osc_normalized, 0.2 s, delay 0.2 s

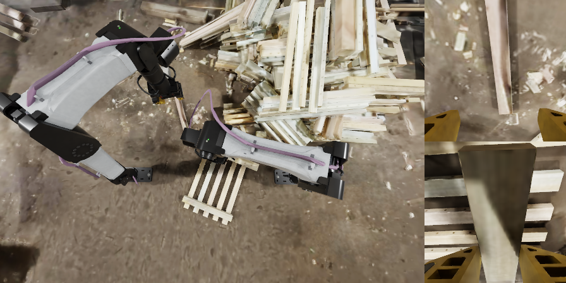R 105 -41 98, -8 -19 -98, 93 -36 -1, 30. L 324 180 144, 1 -1 -100, 23 -97 1, 61. Camera 72 1 606, 16 1 -99, 1 -100 -1

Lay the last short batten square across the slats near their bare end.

[0.061, 0.022, -0.044, 0.004, 0.002, 0.000, 0.66, 0.010, 0.008, -0.027, 0.004, 0.006, 0.007, -0.32]
